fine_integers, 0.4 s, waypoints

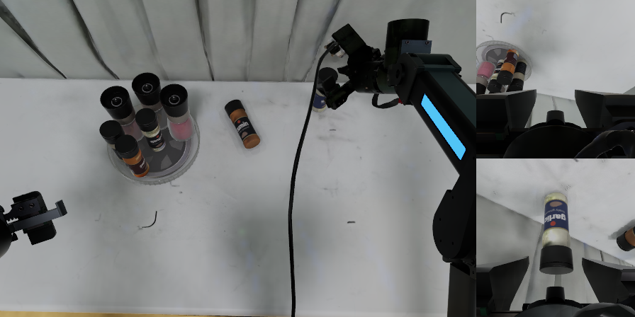R 633 -176 109, 52 47 -71, -66 75 0, 67. L 282 306 247, 53 20 -82, -37 93 0, 51. Camera 149 1 719, 44 2 -90, 3 -100 -1
63348,-17572,10918,-8490,22361,3492,6662,28202,30569,24721,-4749,25020,1416,5079

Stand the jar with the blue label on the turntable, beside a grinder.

63971,-17012,10151,-8479,22362,3505,6281,28197,30557,24708,-4754,25037,1422,5169
